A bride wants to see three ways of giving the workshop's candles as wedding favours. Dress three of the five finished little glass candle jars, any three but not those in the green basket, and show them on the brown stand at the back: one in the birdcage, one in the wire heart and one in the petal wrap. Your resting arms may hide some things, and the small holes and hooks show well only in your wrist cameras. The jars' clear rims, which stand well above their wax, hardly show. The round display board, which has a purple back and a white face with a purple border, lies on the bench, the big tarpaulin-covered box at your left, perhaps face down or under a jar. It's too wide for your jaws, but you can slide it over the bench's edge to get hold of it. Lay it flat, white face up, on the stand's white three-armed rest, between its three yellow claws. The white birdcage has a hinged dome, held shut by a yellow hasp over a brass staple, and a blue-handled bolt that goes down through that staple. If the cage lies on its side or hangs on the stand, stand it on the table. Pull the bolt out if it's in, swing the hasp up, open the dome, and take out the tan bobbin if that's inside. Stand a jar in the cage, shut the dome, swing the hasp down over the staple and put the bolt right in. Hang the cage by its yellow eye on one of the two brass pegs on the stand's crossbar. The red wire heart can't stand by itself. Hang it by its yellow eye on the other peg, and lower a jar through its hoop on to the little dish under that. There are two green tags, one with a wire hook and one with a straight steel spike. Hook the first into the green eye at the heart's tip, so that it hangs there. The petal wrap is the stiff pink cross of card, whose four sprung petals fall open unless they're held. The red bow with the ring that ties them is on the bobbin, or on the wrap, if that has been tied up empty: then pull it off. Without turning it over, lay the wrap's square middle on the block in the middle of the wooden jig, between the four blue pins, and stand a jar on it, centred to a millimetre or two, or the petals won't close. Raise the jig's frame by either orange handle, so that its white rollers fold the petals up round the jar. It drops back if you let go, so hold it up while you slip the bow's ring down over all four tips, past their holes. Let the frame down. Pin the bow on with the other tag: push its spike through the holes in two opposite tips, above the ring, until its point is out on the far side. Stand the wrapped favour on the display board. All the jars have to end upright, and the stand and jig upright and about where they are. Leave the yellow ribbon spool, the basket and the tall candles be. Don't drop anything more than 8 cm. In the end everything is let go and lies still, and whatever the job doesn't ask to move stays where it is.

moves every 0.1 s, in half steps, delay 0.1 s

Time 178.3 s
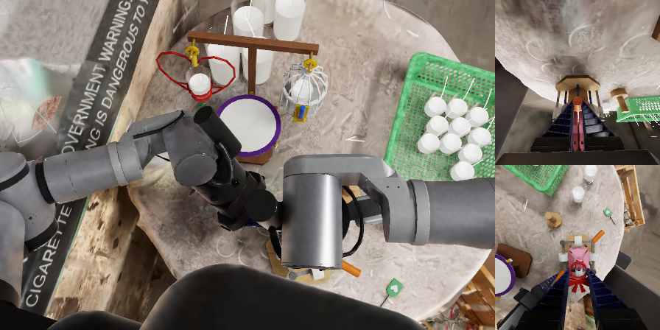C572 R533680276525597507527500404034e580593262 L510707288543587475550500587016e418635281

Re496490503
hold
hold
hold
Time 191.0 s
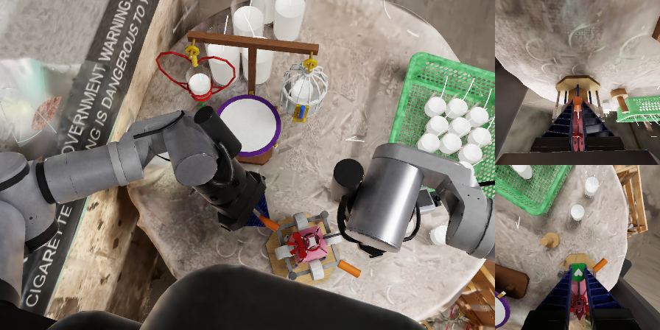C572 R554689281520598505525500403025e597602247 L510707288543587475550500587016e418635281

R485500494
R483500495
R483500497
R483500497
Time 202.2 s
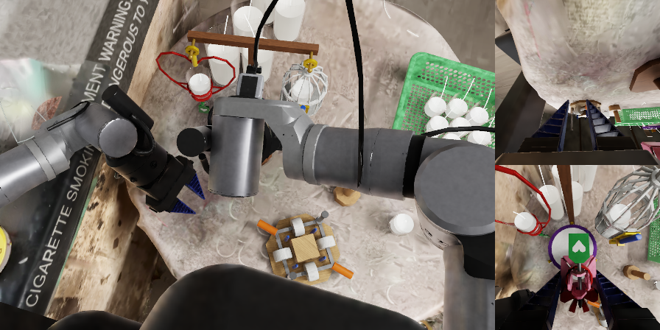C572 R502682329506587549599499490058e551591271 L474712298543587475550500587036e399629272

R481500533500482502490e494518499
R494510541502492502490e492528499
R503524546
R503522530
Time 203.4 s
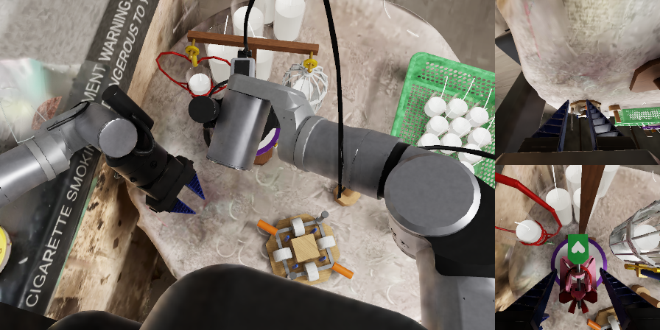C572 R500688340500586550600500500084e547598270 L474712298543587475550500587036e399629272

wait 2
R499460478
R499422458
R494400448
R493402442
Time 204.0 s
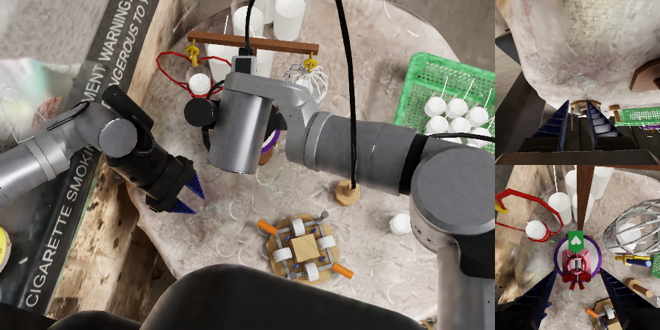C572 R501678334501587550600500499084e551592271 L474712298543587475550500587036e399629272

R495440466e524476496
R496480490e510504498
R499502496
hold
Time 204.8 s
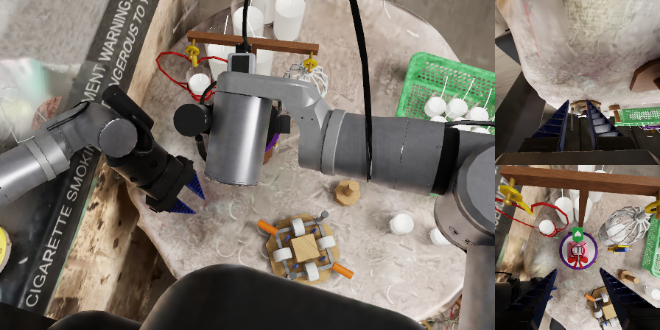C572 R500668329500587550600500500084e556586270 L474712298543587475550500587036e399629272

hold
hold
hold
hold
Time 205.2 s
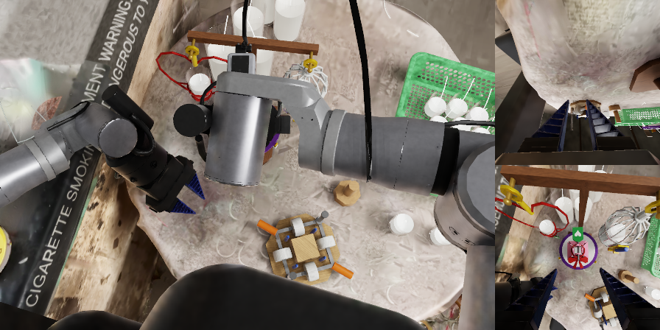C572 R500668329500587550600500500084e556586270 L474712298543587475550500587036e399629272

hold
hold
hold
hold
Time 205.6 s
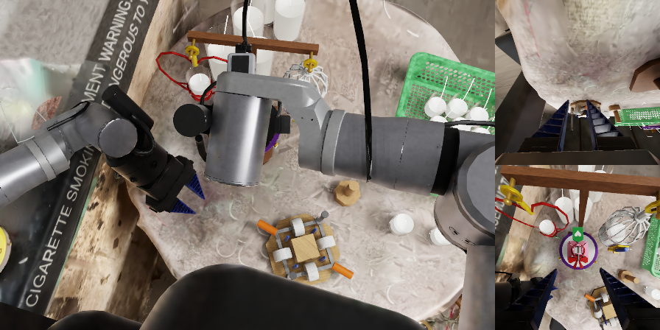C572 R500668329500587550600500500084e556586270 L474712298543587475550500587036e399629272

done
